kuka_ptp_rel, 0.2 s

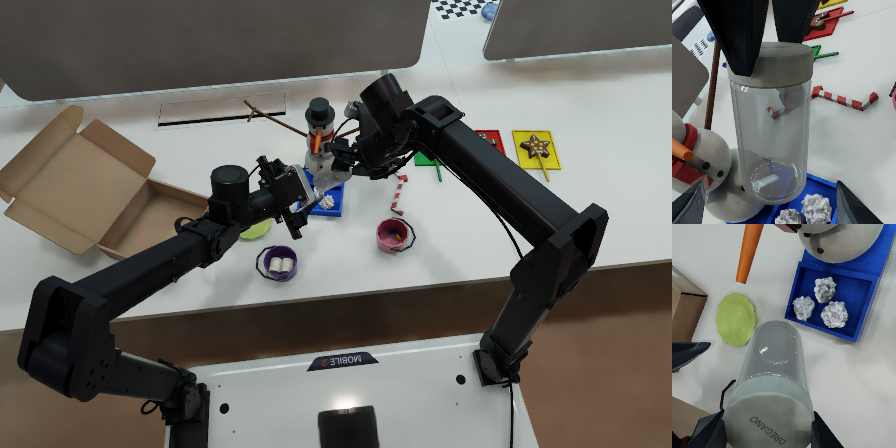R joints 30 98 99 -56 -16 35, 360 -48 223, 31 50 -81, 8 -86 -51, 43. L joints -29 85 49 16 26 44, 356 23 184, 51 -80 -32, -81 -31 -50, 65. Camera -101 5 824, 49 -3 -87, -11 -99 -2

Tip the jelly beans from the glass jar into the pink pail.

R: PTP_REL {A1 2.27, A2 2.73, A3 2.69, A4 -4.24, A5 3.36, A6 1.86}
R: GRIP(0.0)
L: PTP_REL {A1 -2.36, A2 -4.27, A3 -6.19, A4 3.24, A5 -7.05, A6 -5.33}
L: GRIP(65.3)
